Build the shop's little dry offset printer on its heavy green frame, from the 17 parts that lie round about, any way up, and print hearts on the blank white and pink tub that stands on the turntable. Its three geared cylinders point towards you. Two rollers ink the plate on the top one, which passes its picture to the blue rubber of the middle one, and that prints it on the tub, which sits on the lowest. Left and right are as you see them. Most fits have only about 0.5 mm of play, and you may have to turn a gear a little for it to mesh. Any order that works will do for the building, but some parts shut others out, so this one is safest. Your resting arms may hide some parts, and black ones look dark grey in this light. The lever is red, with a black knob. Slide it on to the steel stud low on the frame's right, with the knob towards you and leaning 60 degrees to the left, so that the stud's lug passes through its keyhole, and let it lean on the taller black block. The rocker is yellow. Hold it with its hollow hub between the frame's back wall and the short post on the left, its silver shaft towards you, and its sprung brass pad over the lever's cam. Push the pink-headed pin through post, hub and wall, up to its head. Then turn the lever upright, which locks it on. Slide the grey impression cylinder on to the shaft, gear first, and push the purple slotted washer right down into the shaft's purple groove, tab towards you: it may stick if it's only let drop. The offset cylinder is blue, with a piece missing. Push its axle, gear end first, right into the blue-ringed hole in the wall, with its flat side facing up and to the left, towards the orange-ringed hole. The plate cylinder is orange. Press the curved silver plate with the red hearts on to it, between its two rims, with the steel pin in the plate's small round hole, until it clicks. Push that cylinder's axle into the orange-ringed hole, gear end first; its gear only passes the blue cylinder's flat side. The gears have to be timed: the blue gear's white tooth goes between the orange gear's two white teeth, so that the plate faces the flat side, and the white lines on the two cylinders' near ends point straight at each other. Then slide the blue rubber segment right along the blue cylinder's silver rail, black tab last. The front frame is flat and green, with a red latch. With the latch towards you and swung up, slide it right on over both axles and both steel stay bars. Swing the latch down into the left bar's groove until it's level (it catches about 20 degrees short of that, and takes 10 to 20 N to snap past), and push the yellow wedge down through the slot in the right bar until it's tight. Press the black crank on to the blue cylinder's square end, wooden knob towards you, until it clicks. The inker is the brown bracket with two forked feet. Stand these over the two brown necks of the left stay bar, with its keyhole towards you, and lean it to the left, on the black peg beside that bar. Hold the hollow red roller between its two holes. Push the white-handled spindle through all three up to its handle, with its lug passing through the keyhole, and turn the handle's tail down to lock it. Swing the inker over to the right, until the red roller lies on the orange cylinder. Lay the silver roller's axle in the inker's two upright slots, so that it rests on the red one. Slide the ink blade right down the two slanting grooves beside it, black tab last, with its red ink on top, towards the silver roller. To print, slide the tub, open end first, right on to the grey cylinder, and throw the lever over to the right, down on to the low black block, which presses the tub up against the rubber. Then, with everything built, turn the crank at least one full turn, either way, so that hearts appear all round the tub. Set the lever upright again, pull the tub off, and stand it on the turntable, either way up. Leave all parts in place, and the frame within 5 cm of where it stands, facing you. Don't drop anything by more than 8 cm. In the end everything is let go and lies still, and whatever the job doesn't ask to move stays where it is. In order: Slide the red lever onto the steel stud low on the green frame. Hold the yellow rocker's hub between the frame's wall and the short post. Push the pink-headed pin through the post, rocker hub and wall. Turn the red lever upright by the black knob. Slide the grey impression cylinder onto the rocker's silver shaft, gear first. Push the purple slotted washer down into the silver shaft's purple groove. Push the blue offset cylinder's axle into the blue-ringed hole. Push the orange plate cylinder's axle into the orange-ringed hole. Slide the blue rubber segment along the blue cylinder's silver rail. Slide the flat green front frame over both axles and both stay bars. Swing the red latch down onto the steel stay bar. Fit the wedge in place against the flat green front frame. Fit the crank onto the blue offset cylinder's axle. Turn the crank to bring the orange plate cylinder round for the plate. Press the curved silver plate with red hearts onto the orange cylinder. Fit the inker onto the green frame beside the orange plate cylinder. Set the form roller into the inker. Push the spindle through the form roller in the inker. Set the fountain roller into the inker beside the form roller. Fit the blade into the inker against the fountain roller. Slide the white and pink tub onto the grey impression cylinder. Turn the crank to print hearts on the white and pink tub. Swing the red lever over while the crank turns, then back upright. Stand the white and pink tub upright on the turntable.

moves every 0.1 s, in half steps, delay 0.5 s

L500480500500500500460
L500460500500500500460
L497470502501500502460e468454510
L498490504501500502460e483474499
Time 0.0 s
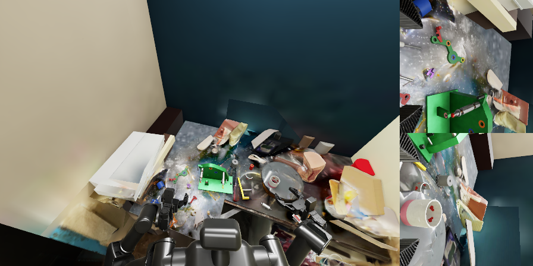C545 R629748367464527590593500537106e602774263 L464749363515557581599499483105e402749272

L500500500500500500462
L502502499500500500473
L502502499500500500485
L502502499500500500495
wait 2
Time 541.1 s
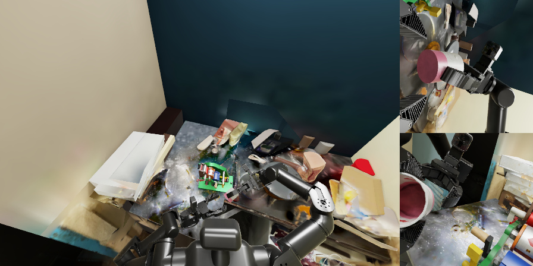C545 R542746353414541470528588538061e635687314 L537747348591502542540469414083e410759273

L513500506
L510500506498502501500
L510500506
L510500508
L509502507
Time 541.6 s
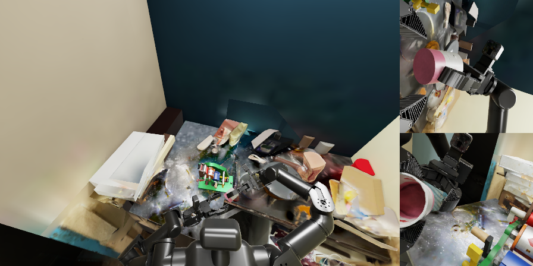C545 R542746353414541470528588538061e635687314 L541747350591502542540469414083e414761275

L506502506
L506500506
L508500505
L507500503
L507502503
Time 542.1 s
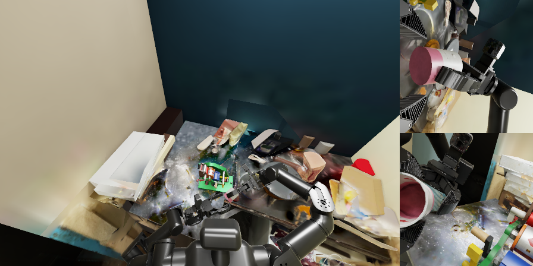C545 R542746353414541470528588538061e635687314 L543747351591502541540468414083e416763278

L508502505
L508502505
L508500505
L506502506
L506502506
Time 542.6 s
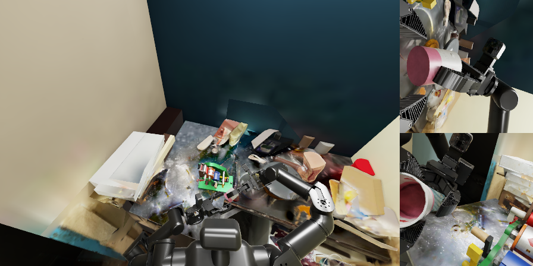C545 R542746353414541470528588538061e635687314 L545747351591502541540468414083e418764279

L505502504
L503500501500500500460
L501500502500500500460
L501500502500500500460
L503500501499500498460
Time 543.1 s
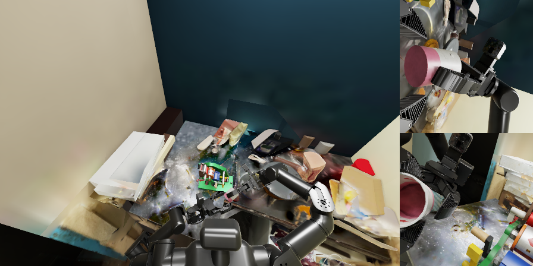C545 R542746353414541470528588538061e635687314 L546747352591502541540468414083e419765280

L502500499499500498460
L500500500500500500460
hold
hold
hold
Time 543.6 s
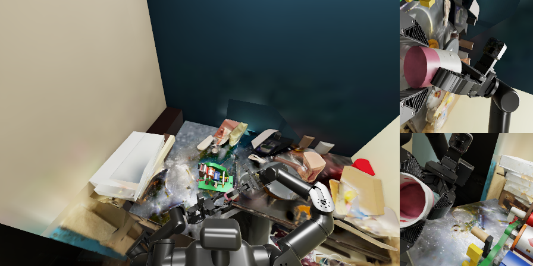C545 R542746353414541470528588538061e635687314 L546747352591502541540468414061e420765280

hold
R500500500500500500522
R500500500500500500522
R500500500500500500520
R500500500502500499509
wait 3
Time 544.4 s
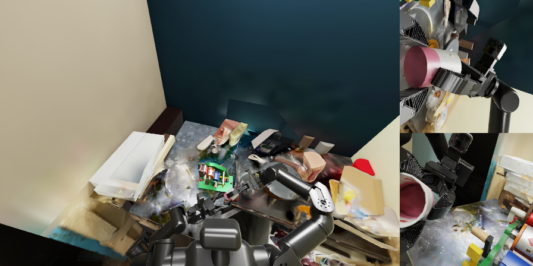C545 R542746353413540470528588538073e635687314 L546747352591502541540468414061e420765280

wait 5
R512496504
R521490508
R525486511
R520490509
R541476515502504496500
R564462522505508492500
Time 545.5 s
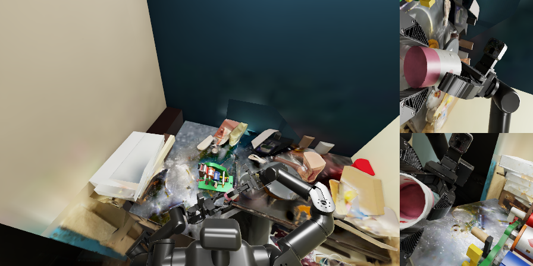C545 R543746353414541470528588539082e636687313 L546747352591502541540468414061e420765280

R559452525512516486500
R545454517517522478500
R533454508518522475500
R526458505518522475500
R523460503518522475500
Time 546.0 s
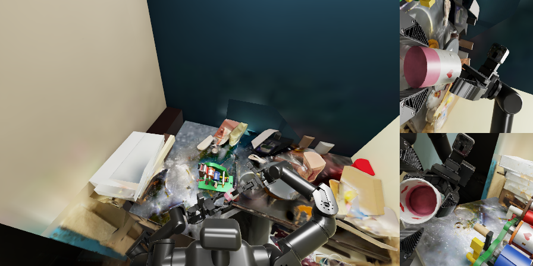C545 R553741356414544473532586539082e637685309 L546747352591502541540468414061e420765280

R524462502518522475500
R524462502518522475500
R525462503518522475500
R514478501511512487500
R503492498
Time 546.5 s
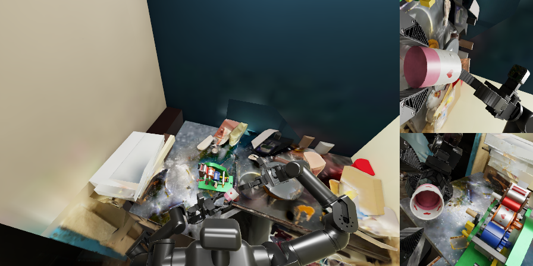C545 R561731359424565498558570542082e643682297 L546747352591502541540468414061e420765280

hold
hold
hold
L503498489498494497490
L504498479494488494490
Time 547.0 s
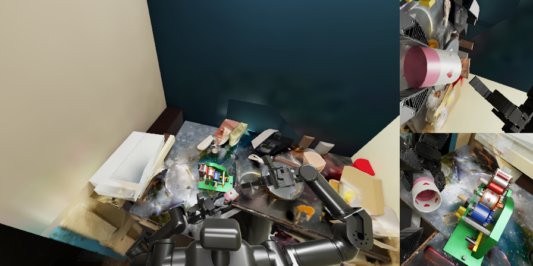C545 R565724359435575516574555540082e645680289 L546747352591502541540468414061e420765279

L503504475488482496490
L500512484485476495490
L497518490484476496490
L495526496483478499490
L494524501486480499490
L492524502487486501490
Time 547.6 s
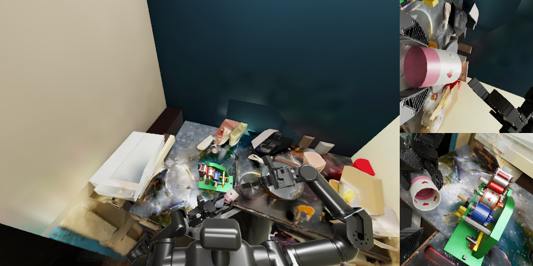C545 R565724359435575516574555539082e645680289 L546748351587503549547464419061e421767275

L490524506489488502490
L489524509490488503490
L489526509489486502490
L491522508491488501490
L491524508492490502490
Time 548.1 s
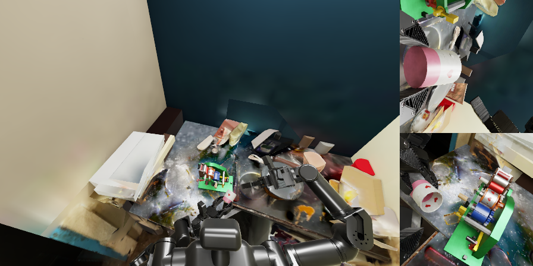C545 R565724359435575516574555539082e645680289 L545754351576509564560454435061e427770266

L488524512493490504490
L486526511491490505490
L486526511491490505490
L487526513492490502490
L487526510492492502490
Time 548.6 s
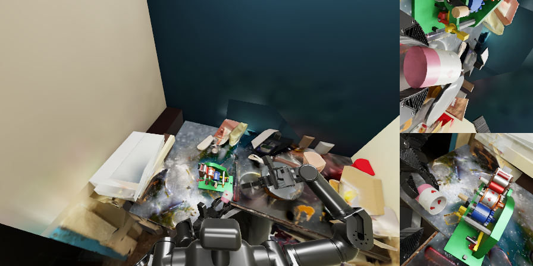C545 R565724359435575516574555539082e645680289 L542759353569516571568450446061e430772263

L486524511491490505490e501500502
L484524512493490504490
L487522513493492504490
L485524514493492504490
L485522514493492504490
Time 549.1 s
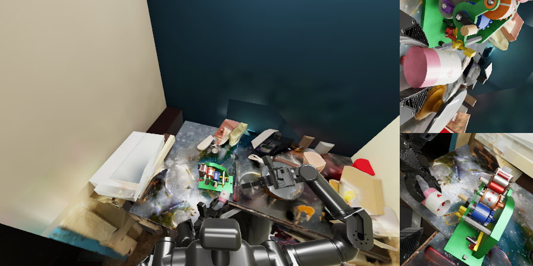C545 R565724359435575516574555539082e645680289 L539766356562523575573449455061e432773261

L484524512493490504490
L487520510495492503490
L487520510495494503490
L483520515494492506490
L482522517494492506490
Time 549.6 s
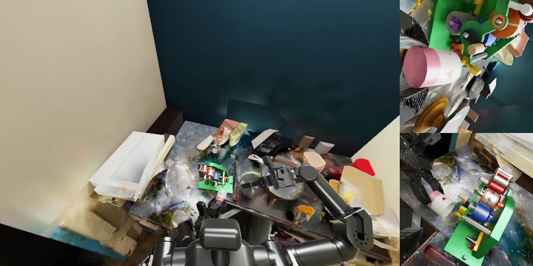C545 R565724359435575516574555539082e645680289 L535771359556530577578449463061e433773261

L484520516493492504490
L482522517494492506490
L484520516496492505490
L486520515495492503490
L488516512495494503490
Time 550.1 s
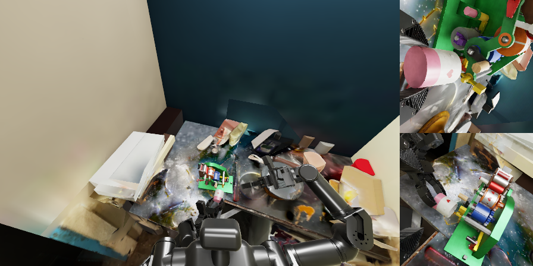C545 R565724359435575516574555539082e645680289 L531777362549537579582451472061e435774261

L493510516
L495506519499498503490
L495506519499496503490
L496504516
L498504515
